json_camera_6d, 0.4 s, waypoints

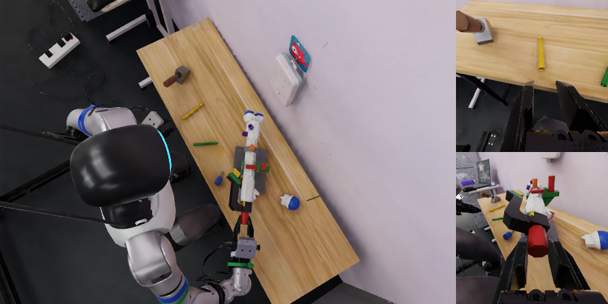R 47 194 946, 8 -91 41, 99 11 4, 22. L -191 -91 1099, 65 -41 64, 65 73 -20, 28. Camera 1067, 0 -27 -96
{"right": {"position": [0.047, 0.194, 0.946], "rotation": [0.082, -0.405, -0.911, 0.993, 0.107, 0.042], "gripper": 0.022}, "left": {"position": [-0.191, -0.091, 1.099], "rotation": [0.390, -0.544, -0.743, 0.649, 0.735, -0.197], "gripper": 0.028}}

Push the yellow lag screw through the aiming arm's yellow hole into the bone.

{"right": {"position": [0.047, 0.194, 0.945], "rotation": [0.081, -0.404, -0.911, 0.993, 0.107, 0.041], "gripper": 0.000}, "left": {"position": [-0.171, -0.104, 1.118], "rotation": [0.394, -0.540, -0.744, 0.641, 0.742, -0.199], "gripper": 0.028}}
